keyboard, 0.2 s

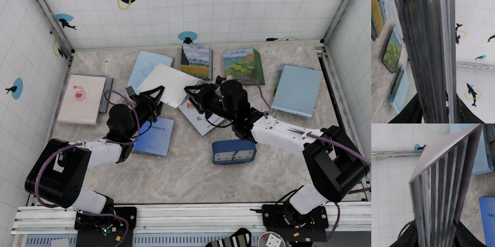R -26 729 520, -76 24 61, 19 97 -15, 30. L -120 745 537, 60 0 80, -8 -99 7, 25. Camera 943, -5 87 49, 100 5 0

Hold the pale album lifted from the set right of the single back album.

R> d1 f2 s1 z13 L> r1 x25
